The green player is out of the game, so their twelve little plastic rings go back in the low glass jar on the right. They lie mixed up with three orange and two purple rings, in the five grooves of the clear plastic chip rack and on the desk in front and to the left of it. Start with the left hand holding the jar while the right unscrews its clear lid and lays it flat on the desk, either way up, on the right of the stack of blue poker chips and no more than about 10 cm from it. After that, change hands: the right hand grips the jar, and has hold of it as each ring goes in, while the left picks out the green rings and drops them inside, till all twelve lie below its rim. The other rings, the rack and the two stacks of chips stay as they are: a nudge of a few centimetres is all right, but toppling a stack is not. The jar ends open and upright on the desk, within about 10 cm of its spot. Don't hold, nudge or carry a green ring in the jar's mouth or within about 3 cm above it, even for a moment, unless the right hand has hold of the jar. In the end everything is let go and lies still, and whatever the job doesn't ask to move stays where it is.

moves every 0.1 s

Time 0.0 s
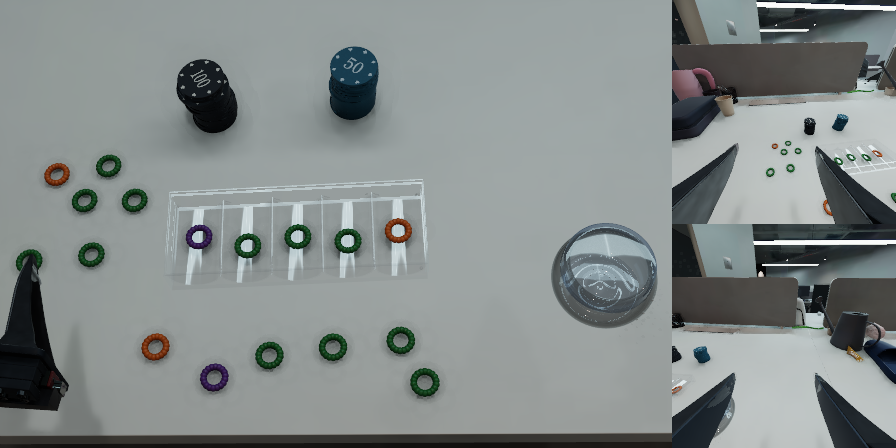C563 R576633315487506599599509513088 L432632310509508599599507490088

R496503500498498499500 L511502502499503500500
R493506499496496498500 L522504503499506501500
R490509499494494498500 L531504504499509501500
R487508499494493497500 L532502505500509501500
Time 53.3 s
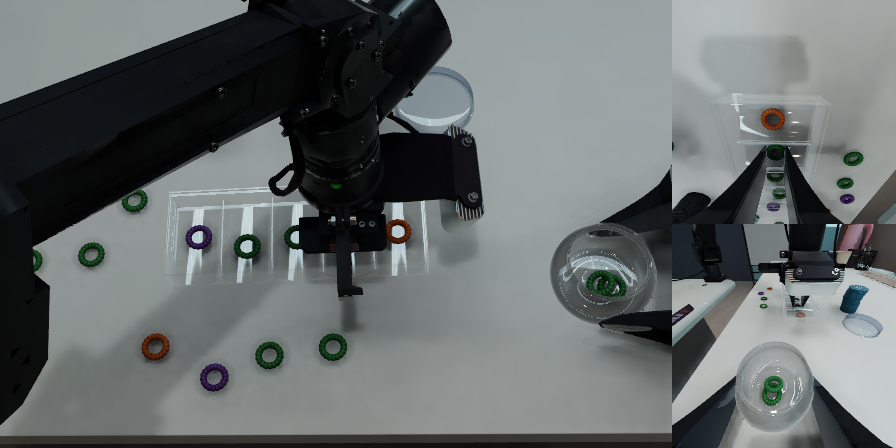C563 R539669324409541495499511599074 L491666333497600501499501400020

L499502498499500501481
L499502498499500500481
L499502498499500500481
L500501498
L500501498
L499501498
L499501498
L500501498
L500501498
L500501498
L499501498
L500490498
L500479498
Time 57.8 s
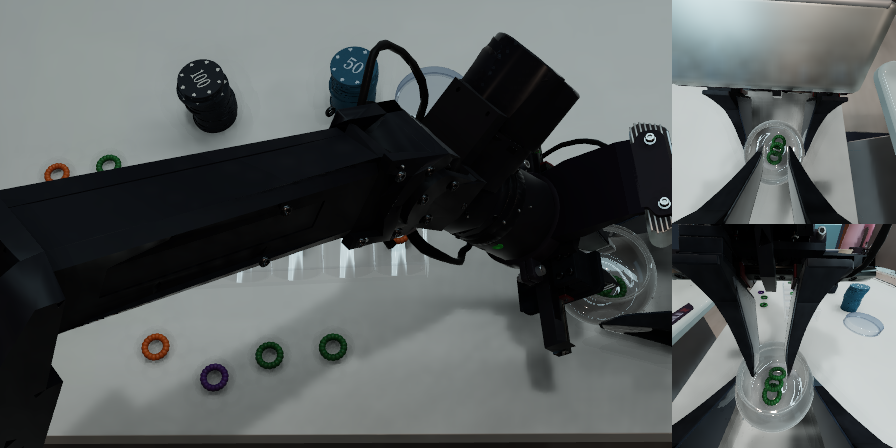C563 R539669324409542495499511599074 L536658320565576501500501400027

L502496501
L502497501
L501498501
hold
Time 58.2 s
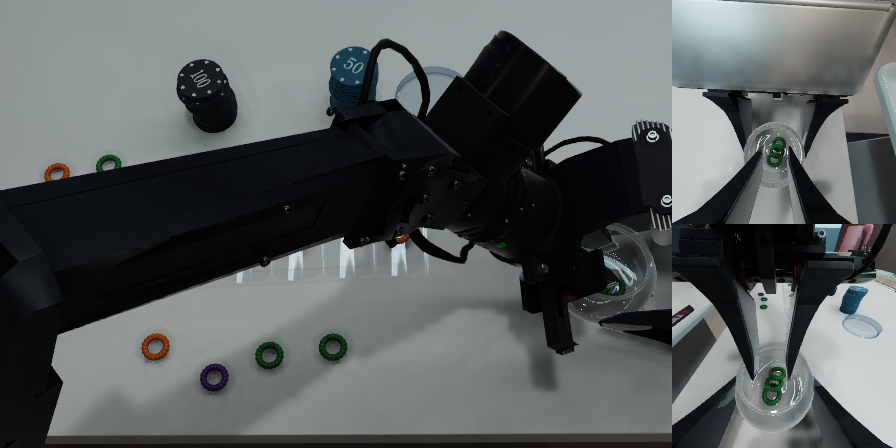C563 R539668324409540495499511599074 L537657320565576501500502400027

hold
hold
L491491498
L482482496
L469484494500499504500
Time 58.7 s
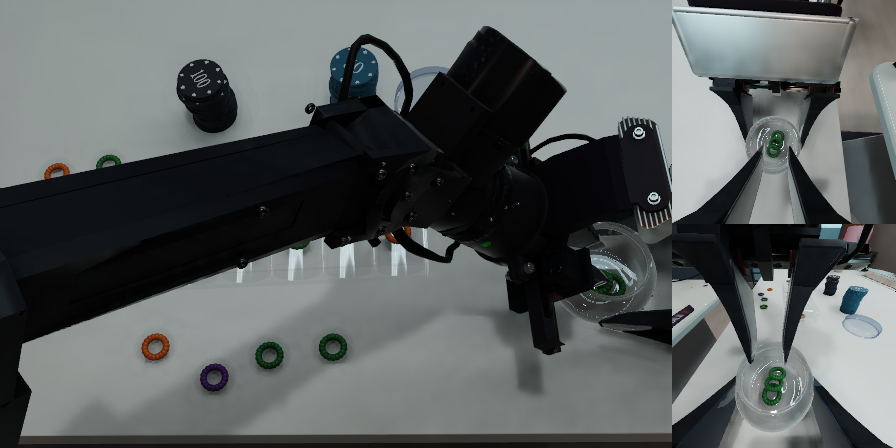C563 R539668324409540495499511599074 L533654320564576502501501400027

L464491494499499508500
L459503492498497514500
L457509492498496519500
L458510492498495521505
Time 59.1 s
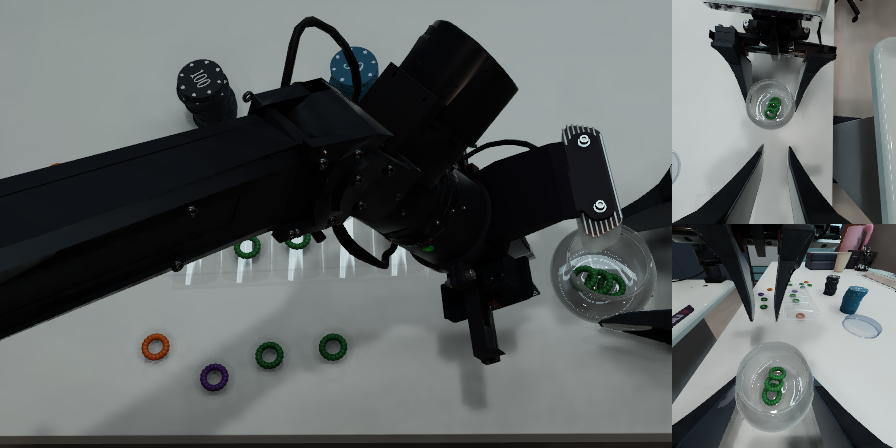C563 R539668324409540495499511599074 L520653317551586502505500400028

L458509493497494522505
L459507494497494522506
L459506493498493523500
L458507493498493523500
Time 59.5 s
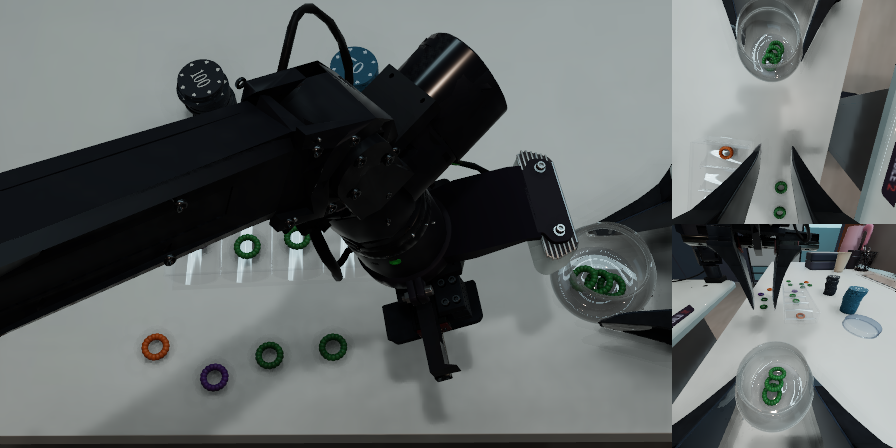C563 R539668324409540495499511599074 L509656315529596502512499401034

L457507492497494523500
L471504495498496515500
L474506495498496512500
L474507495498496511500
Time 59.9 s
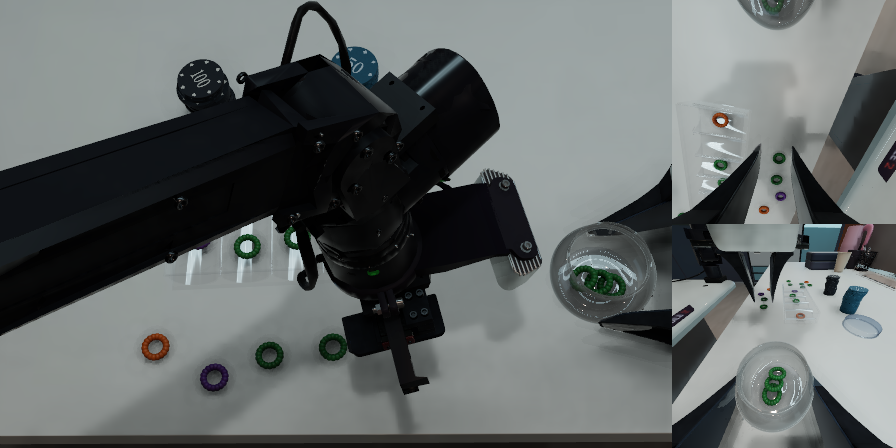C563 R539668324409540495499511599074 L498657313508600501518500402034

L471508494498497512500
L478505496499498509500
L484505497499499506500
L486507497499499503500
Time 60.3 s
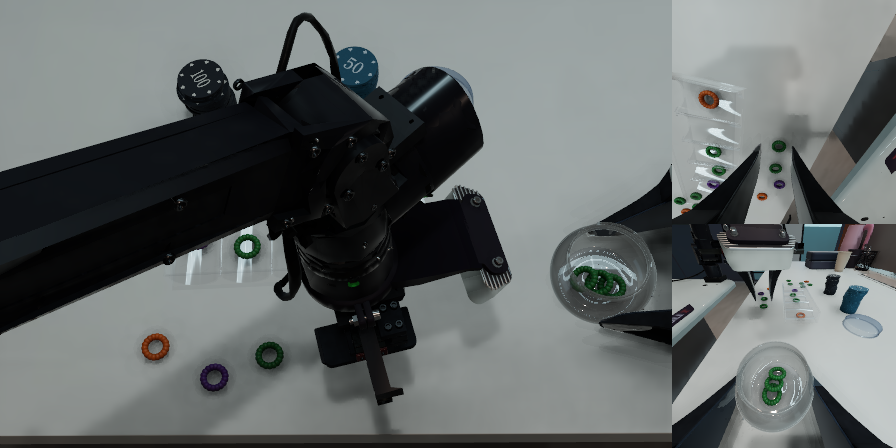C563 R539668324409541495499511599074 L493660312499600500520500402034

L487508497
L490506498500499502500
L492504499
L490504499
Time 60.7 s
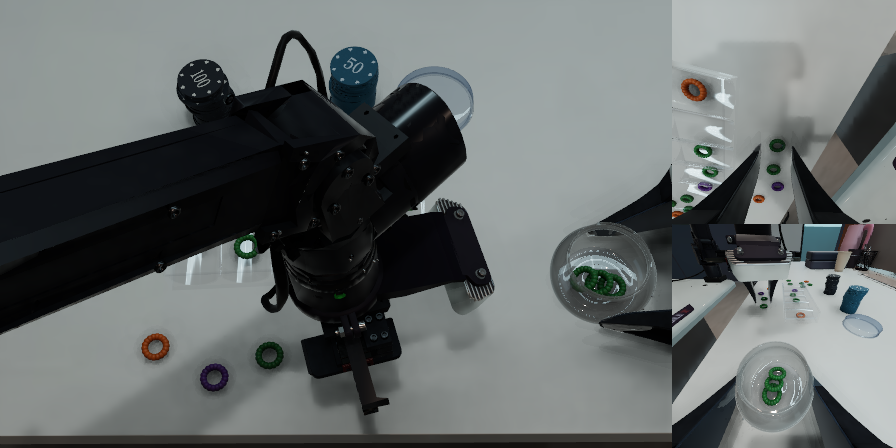C563 R539668324409541495499511599074 L490662311498600499521500402034

L490505499
L491504499
L494502499
L495500500
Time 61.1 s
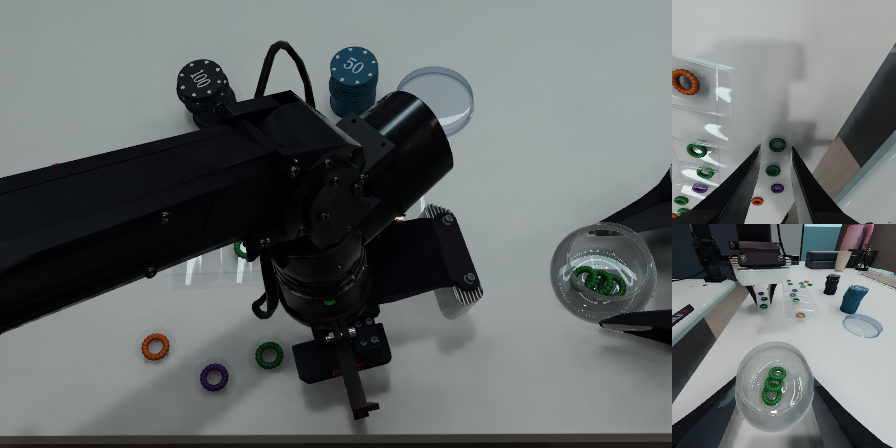C563 R539668324409541495499511599074 L489664311498600499522500402034

L496499500
L495499499
L495499499
L495499499
L496500499
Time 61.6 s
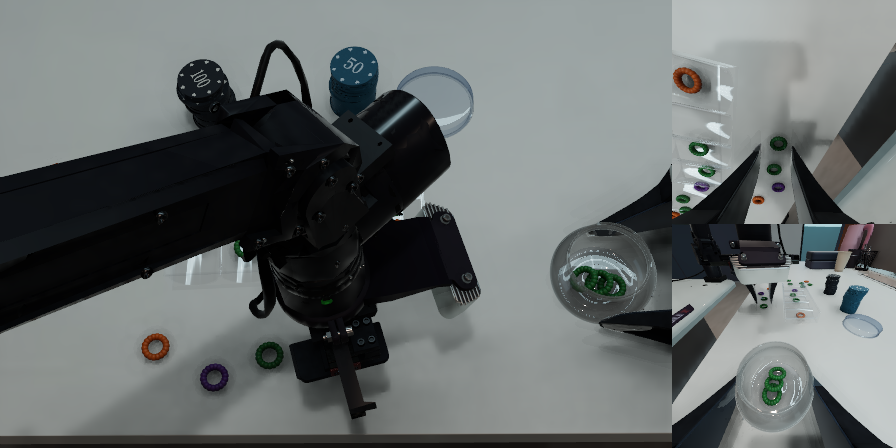C563 R539668324409541495499511599074 L488663311498600500521500402034

L497500499
hold
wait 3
L500503500500500501500
L500506500
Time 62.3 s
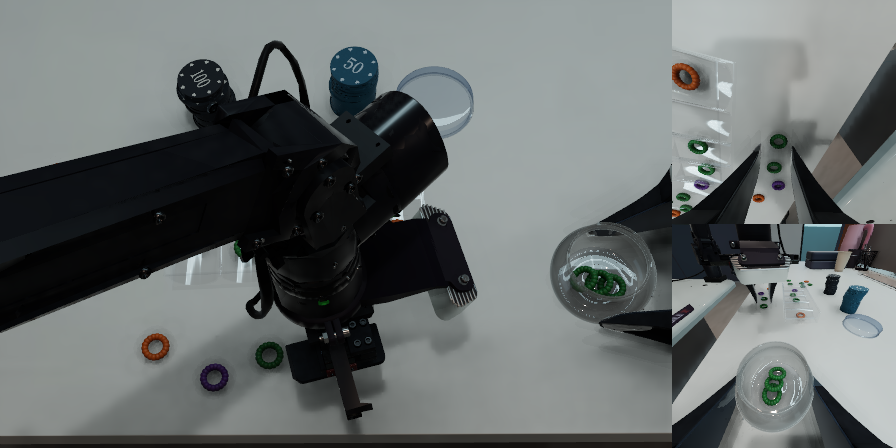C563 R539668324409541495499511599074 L487663311497600500521500402034

L501509499
L502511499
L502509499
L502507500
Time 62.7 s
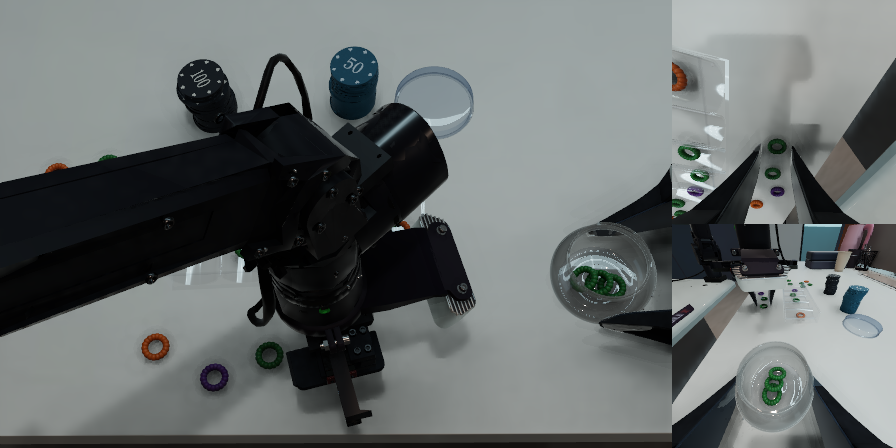C563 R539668324409541495499511599074 L487666310497600500521500402034

L502506500
L502505500
L501504500
L501503500500500500466
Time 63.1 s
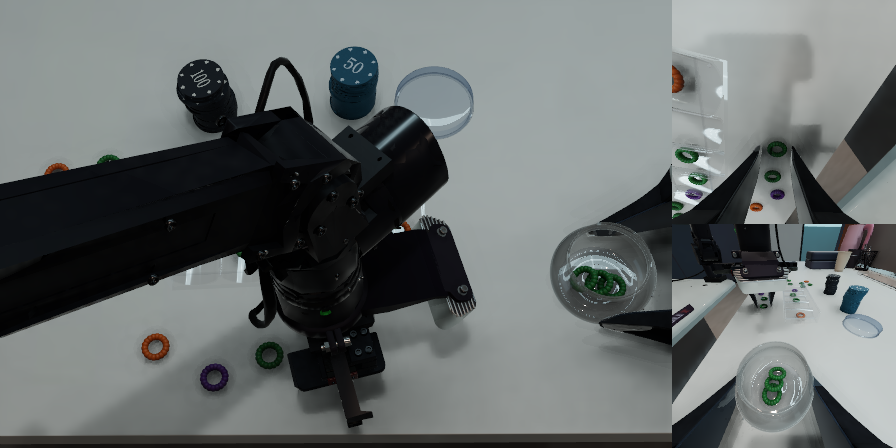C563 R539668324409541495499511599074 L487667310497600500521500402028

L501503500500500500466
L501503500500500500480
L502503500500500500481
L502502500500500500481
L502502500500500500481
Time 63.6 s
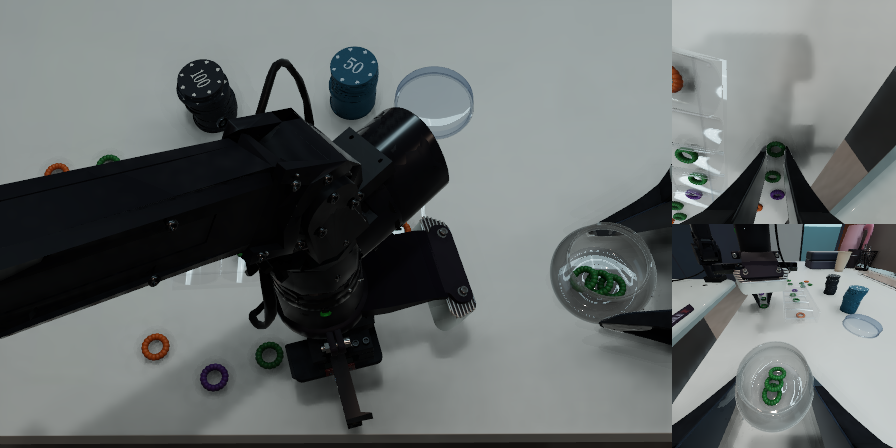C563 R539668324409541495499511599074 L487667310497600500521501402020

L501502500
L501502500
L501502500
L501502500
L501502500
L501502500
L501502500
L501502500
L504491501
L507480501
L514471502500500496490
L519468502501500492490
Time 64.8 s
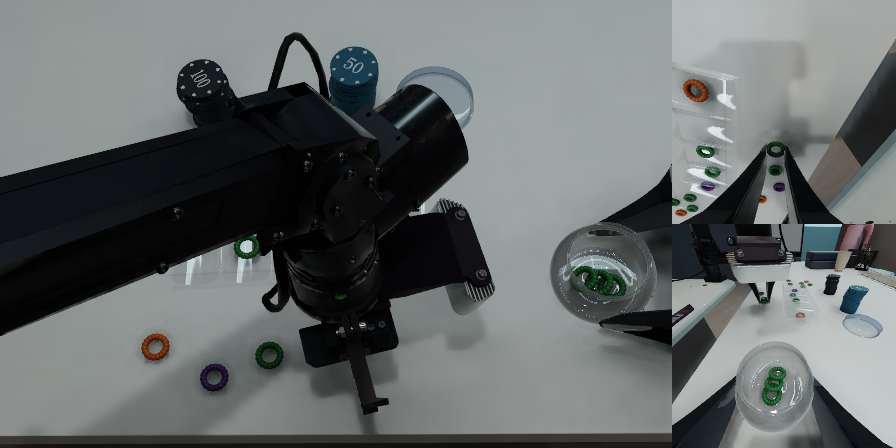C563 R539668324409541495499511599074 L491661312499600501520501402020

L527474503502500486490
L534479504503501481490
L538485505504501478490
L539486506505501477490
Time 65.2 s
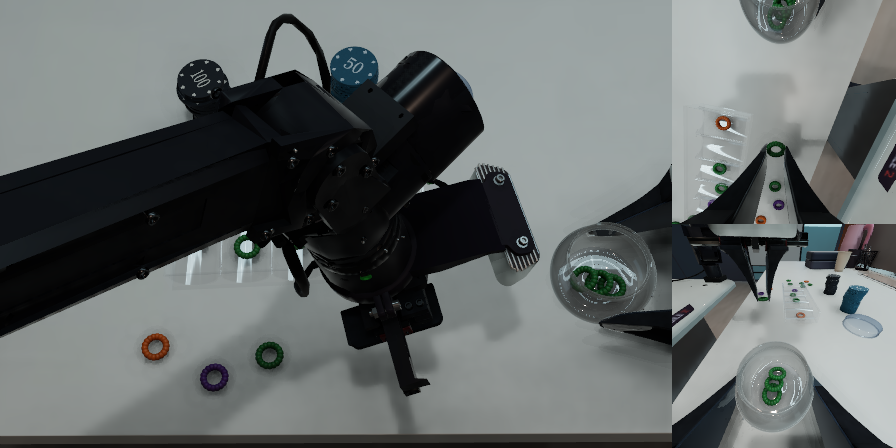C563 R539668324409541495499511599074 L502656313520598505519501402020

L539487506504501477490
L540486507504502476490
L541485508505502476490
L542484508505502476490
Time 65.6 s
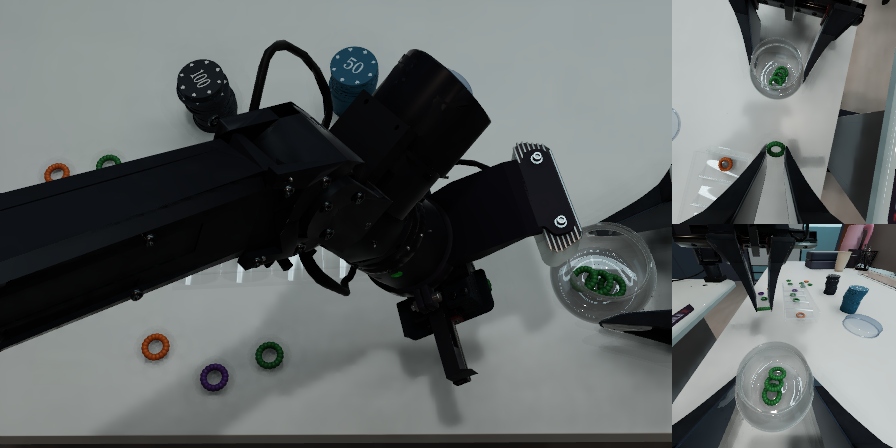C563 R539668324409541495499511599074 L514654316545589509518501402020

L542483508505501477490
L542484508504501479490
L539489507502501486490
L534492505501501493490
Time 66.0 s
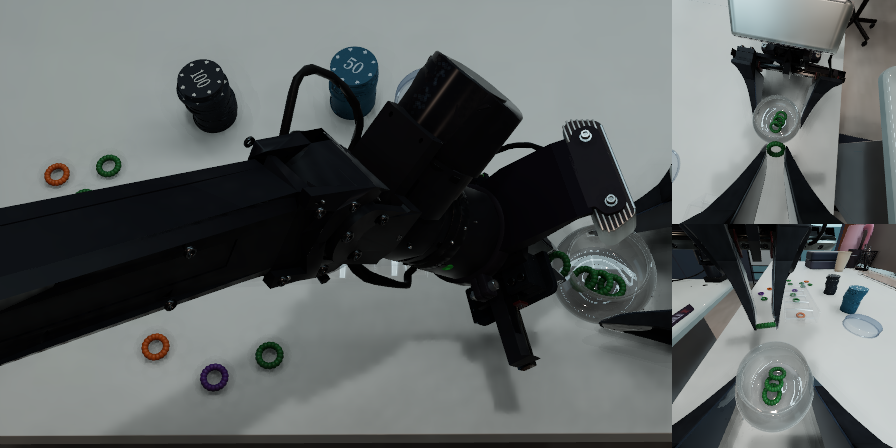C563 R539668324409541495499511599074 L527653318561578512517502401020

L528491504501500496490
L516492503501500497490
L510498504
L509502505
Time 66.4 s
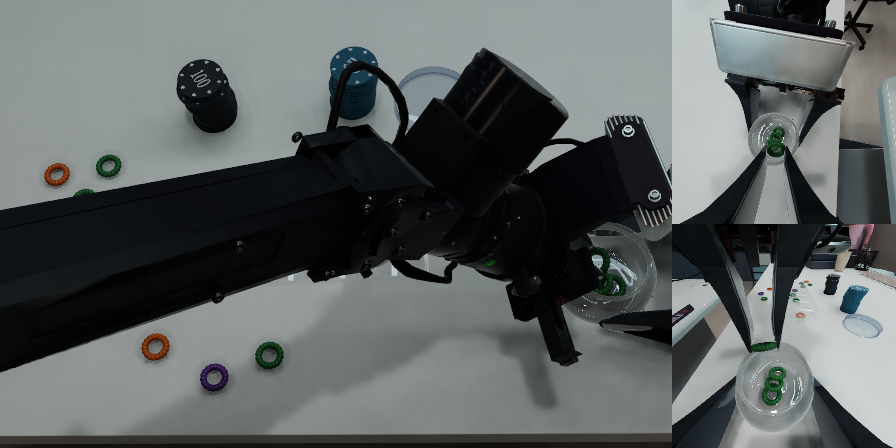C563 R539668324409541495499511599074 L532653318563577512516502401020

L510502505
L509500504
L509498504
L508498504
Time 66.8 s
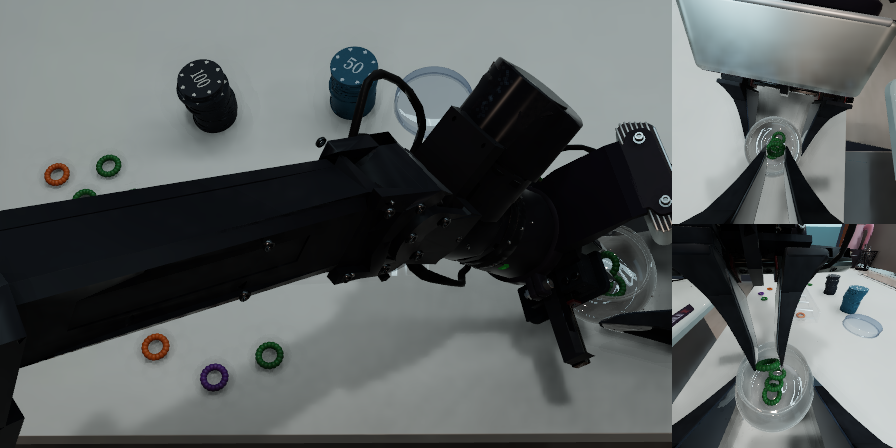C563 R539668324409541495499511599074 L535656319563577512516502401020

L508499503
L506497503
L504496503501499498514
L503497502501499499507
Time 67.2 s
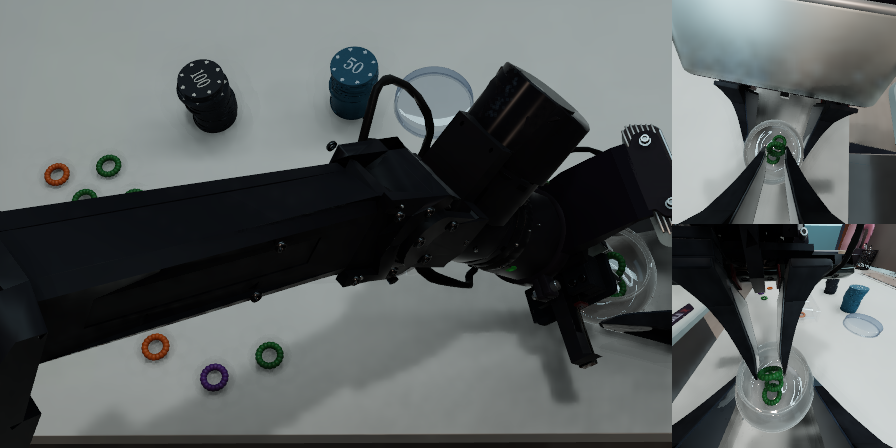C563 R539669324409541495499511599074 L536657320563577512517502401025

L503497502501500499505
L502497500
L501496500
L501496500
L501496500
L501496500
L501497500
L501497500
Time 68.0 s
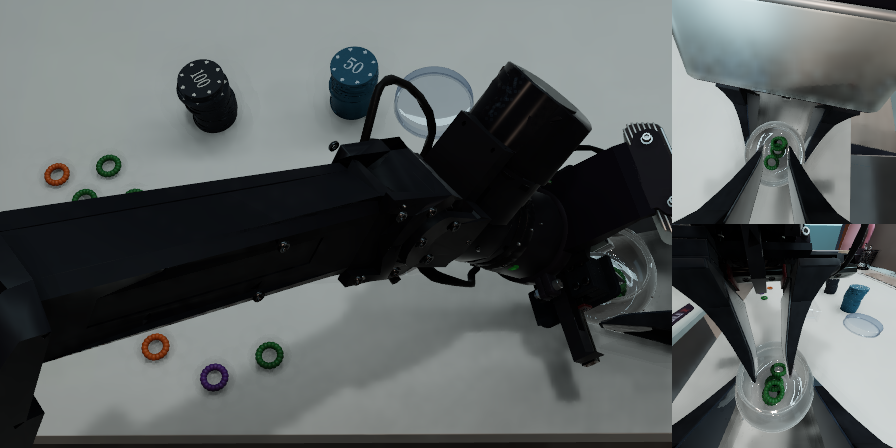C563 R539669324409541495499511599074 L537657320563576513517502401027

L501497500
L501498500
L501498500
hold
L491490502
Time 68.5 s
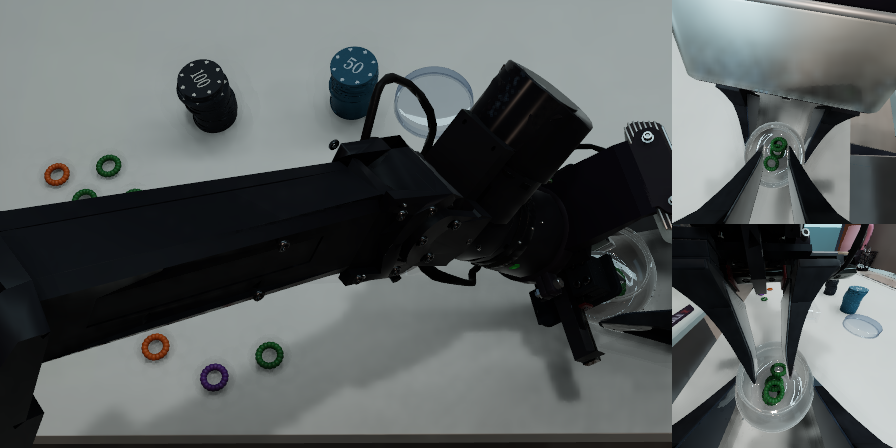C563 R539668324409541495499511599074 L536657320563577512517502401027

L482482504
L471482507500500502500
L465490509500501505500
L460502508498502511500
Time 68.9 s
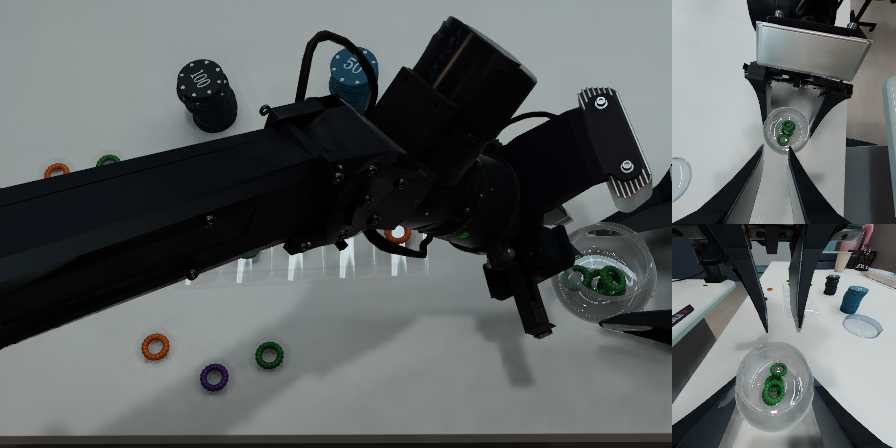C563 R539668324409541495499511599074 L527651323561578512517502401027

L459507508498504515500
L459506506498505517500
L459505508499505519500
L457508508499505521500
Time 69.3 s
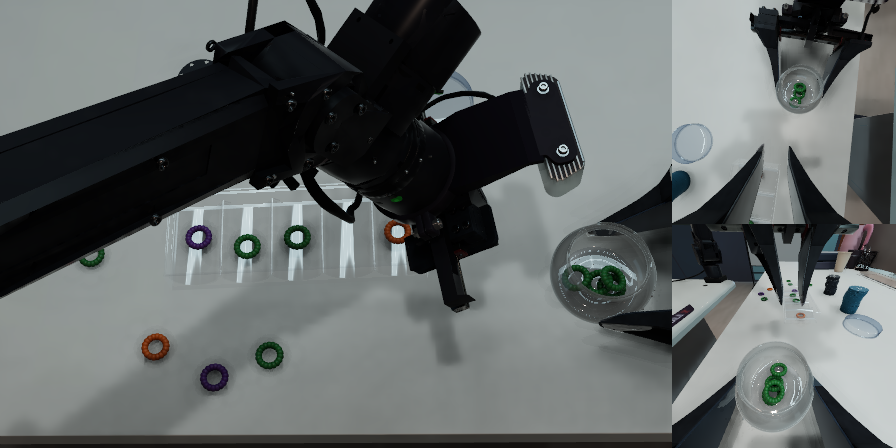C563 R539668324409541495499511599074 L513651326545589508511503401027

L456510508498505522500
L455512507497505523504
L455510508497505523500
L455509507498505522500
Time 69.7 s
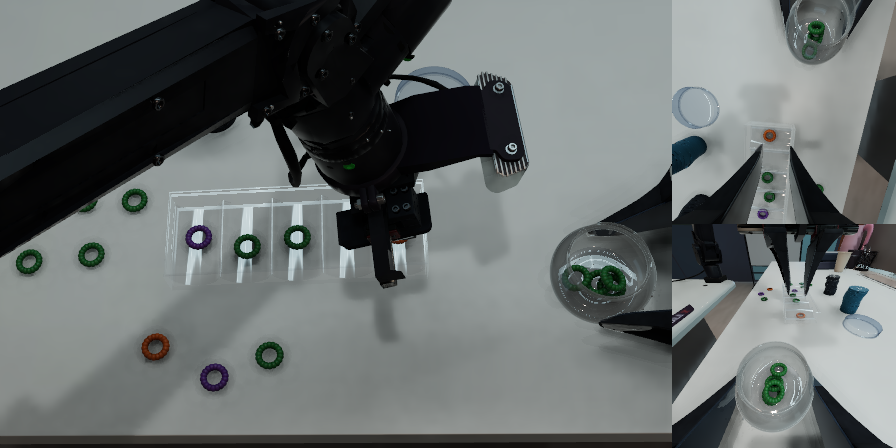C563 R539668324409541495499511599074 L500652330522598503505502400030

L455509506498505521500
L470506504498503514500
L474507503498502512500
L475507504499502510500
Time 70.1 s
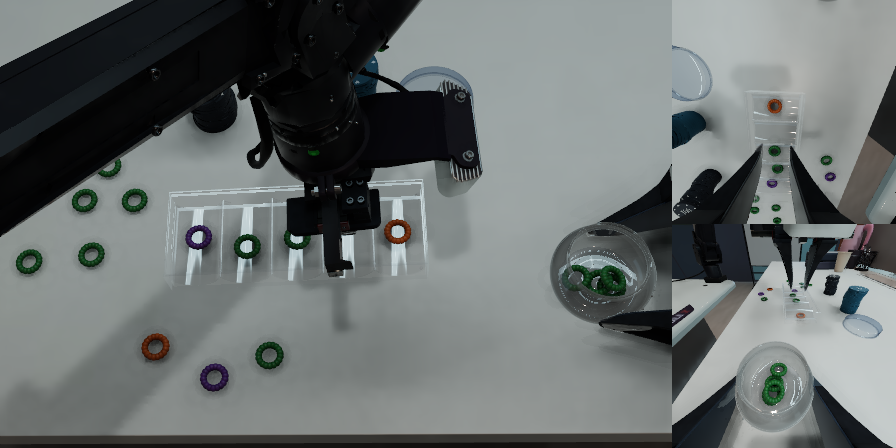C563 R539668324409541495499511599074 L491654332508600501501501400030

L472508504499502511500
L479506503499502508500
L484509501498501506500
L489511500499501504500
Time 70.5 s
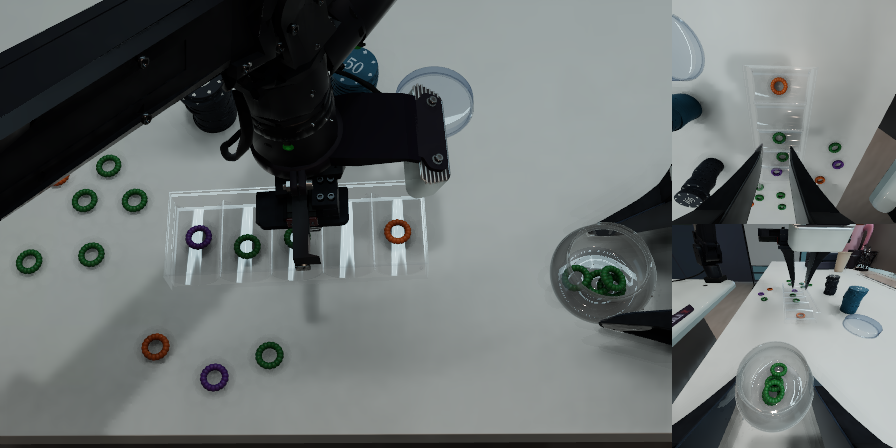C563 R539668324409541495499511599074 L485655334500600500499500400030

L489513500499501503500
L490512501
L491510502
L492509501
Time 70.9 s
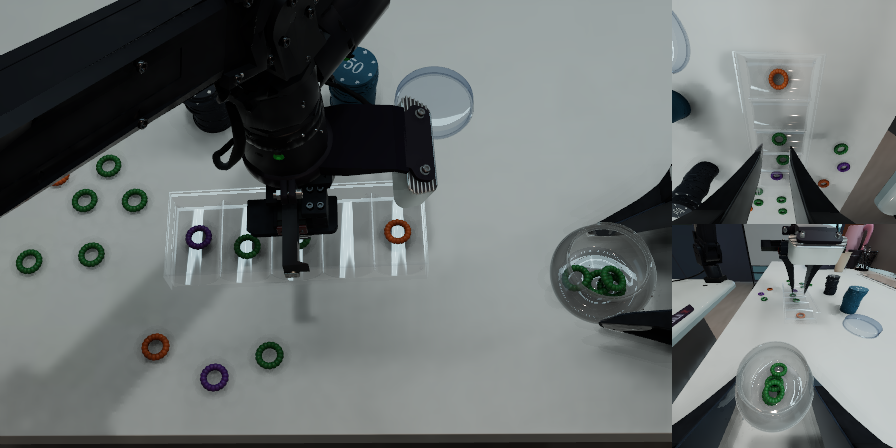C563 R539668324409541495499511599074 L483659334499600500499500400030

L492509501
L492508501
L493505500
L495504499
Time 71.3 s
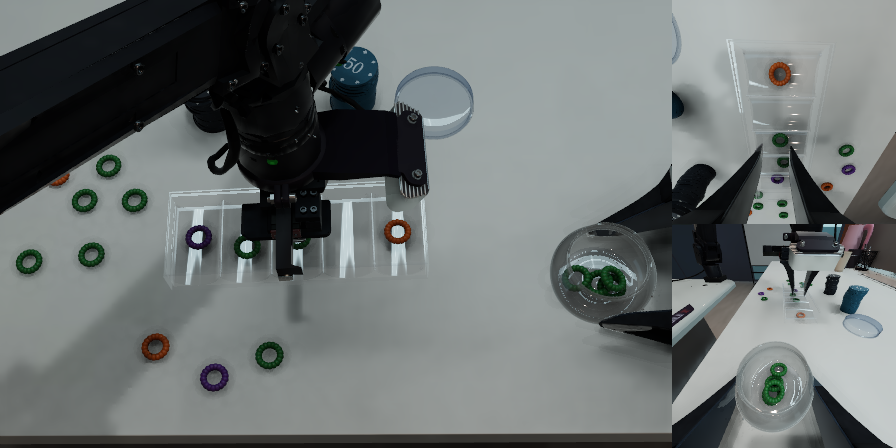C563 R539668324409541495499511599074 L482661334499600500499500400030

L496502499
L496502499
L496502499
L496502499
L496501499
L497501500
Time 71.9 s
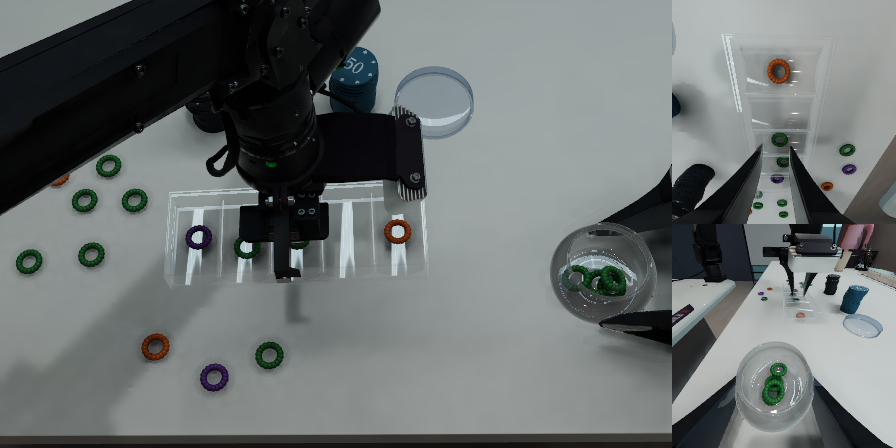C563 R539668324409541495499511599074 L481661334498600500499500400030

hold
hold
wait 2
L500504499
L500508499
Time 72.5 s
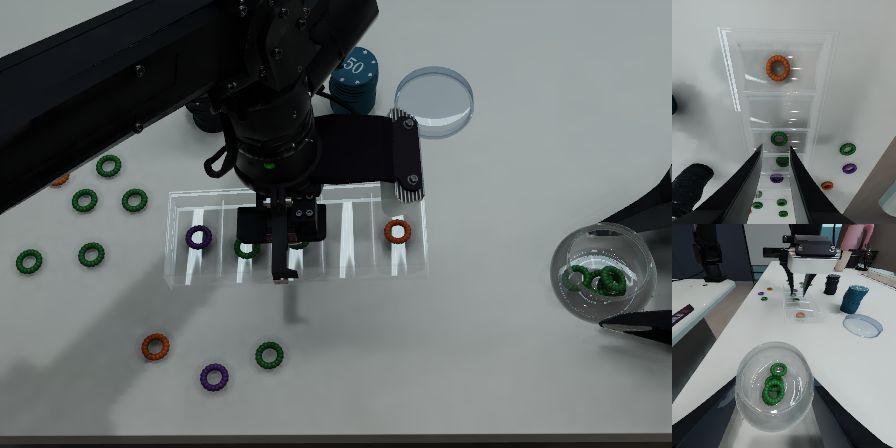C563 R539668324409541495499511599074 L481661334497600500498500400030

L500510499
L501509500
L502509500
L502508500
